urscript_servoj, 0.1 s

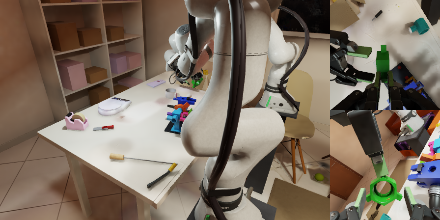R joints -11 47 38 -93 37 83 -86, 395 -100 225, -83 53 -18, 50 56 -66, 65. L joints -46 7 -10 -127 -47 161 105, 366 -62 245, 9 -58 -81, -88 34 -34, 11. Camera -104 936 642, 49 -73 -48, -83 -55 -1
servoj([-0.1863, 0.8209, 0.6679, -1.6305, 0.6405, 1.4524, -1.5019]) # right
rq_move(62) # right
servoj([-0.7968, 0.1199, -0.1751, -2.2127, -0.8271, 2.8055, 1.8364]) # left
rq_move(222) # left

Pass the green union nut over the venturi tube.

servoj([-0.1787, 0.8612, 0.6640, -1.5547, 0.6168, 1.3926, -1.4804]) # right
rq_move(64) # right
rq_move(255) # left
